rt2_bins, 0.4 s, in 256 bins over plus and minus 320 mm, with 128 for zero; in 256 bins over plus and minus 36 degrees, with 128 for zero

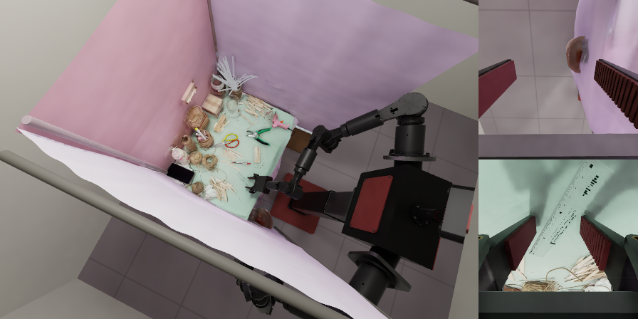R 502 102 16, 44 8 -89, -15 99 1, 53. L 368 478 180, -1 1 -100, 2 -100 -1, 86. Camera 531 206 1232, 7 -18 -98, -91 -42 1

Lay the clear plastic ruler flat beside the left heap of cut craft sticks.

0 127 124 128 128 127 114 118 128 128 128 128 128 128 0
